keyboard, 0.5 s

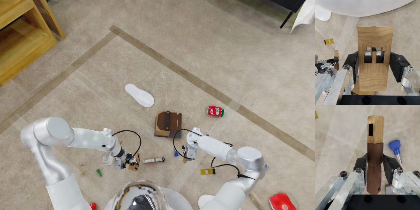R 220 1447 315, -5 100 -7, -98 -3 20, 24. L -114 1264 217, 45 87 -21, -88 47 10, 44. Camera 1531, 2 90 43, 100 -2 0

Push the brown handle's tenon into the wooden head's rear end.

R> a47 r34 w13 j3 x24 L> d27 r1 x44
